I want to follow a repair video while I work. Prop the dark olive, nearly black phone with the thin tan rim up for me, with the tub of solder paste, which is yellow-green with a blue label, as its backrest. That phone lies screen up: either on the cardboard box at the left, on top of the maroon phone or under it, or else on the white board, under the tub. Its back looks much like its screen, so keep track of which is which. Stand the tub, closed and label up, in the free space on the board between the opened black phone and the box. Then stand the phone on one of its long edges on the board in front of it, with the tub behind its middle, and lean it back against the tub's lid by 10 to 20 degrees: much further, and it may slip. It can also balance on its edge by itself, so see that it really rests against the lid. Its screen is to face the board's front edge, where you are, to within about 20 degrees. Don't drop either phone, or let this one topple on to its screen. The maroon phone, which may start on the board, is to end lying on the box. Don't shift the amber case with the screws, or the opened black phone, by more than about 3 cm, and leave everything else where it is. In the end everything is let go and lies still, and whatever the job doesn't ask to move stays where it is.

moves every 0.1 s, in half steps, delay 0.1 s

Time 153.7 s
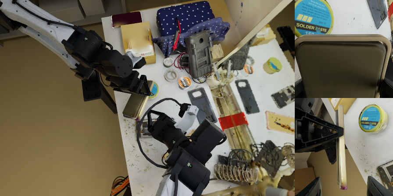C574 R501642277458558570560576473051 L494654300556579475573438471081

R449542536494498507500
R459538530492500507500
R470536526492502507500
R475536519490502506500
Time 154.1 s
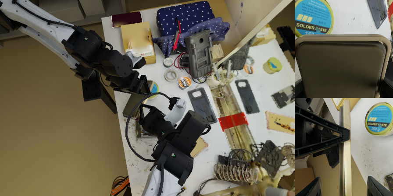C574 R495646283457557571560576476051 L494654300556579475573438471081

R478538516490502506500
R483538515491502504500
R483538515491500504500
R483540515491500504500
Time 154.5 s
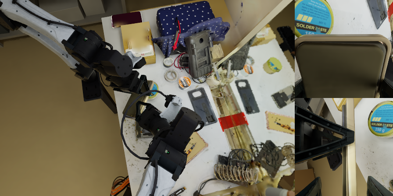C574 R493647285458556571560576475051 L494654300556579475573438471081

R483540515491500504500
R483544515489500504500
R483544513489500504500
R488540510491500504500
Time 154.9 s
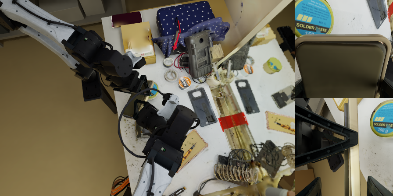C574 R491648287458556571560576475051 L494654300556579475573438471081

R490536506491500504500
R493534505491500504500
R493532505491498504500
R493532505491498504500
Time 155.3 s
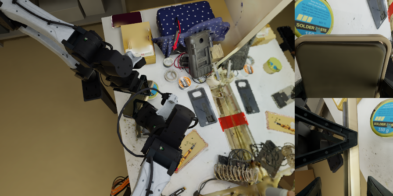C574 R490649288458556571559576475051 L494654300556579475573438471082

R493532505491498502500
R493522505493498503500
R495510503
hold
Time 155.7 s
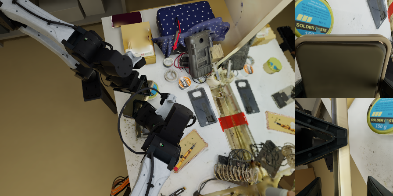C574 R489653288457558569558576472051 L494654300556579475573438471082

hold
hold
R502496502
R502496502
